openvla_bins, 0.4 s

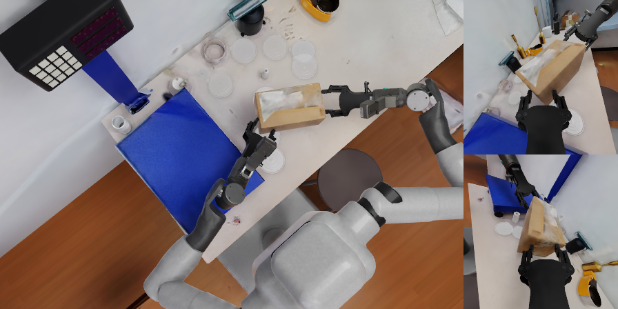R 286 -161 1370, -93 0 36, -15 -91 -38, 56. L 98 -82 1370, 40 -77 51, 81 55 20, 55. Camera 1544, 0 -12 -99

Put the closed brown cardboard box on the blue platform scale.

63 135 118 128 126 112 195 68 146 116 128 126 113 193
